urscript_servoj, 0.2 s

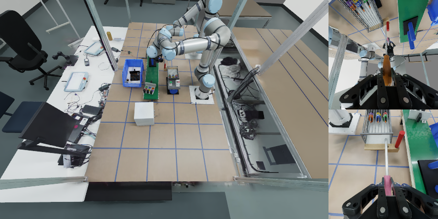R joints 95 -90 131 -133 -64 -87, 374 -84 122, -2 44 -90, 100 5 0, 20. L joints -74 -96 -86 -140 43 -30, 428 154 409, -32 -85 -42, 94 -35 0, 27. Camera 461 1142 1032, -4 -49 -87, -100 0 5
servoj([1.6589, -1.5772, 2.2928, -2.3140, -1.1145, -1.5155]) # right
rq_move(196) # right
servoj([-1.2862, -1.6722, -1.5059, -2.4519, 0.7565, -0.5159]) # left
rq_move(176) # left

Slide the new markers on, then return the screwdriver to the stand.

servoj([1.6269, -1.5907, 2.3017, -2.2948, -1.1123, -1.5512]) # right
rq_move(254) # right
servoj([-1.2928, -1.6734, -1.5038, -2.4416, 0.7429, -0.5307]) # left
rq_move(255) # left
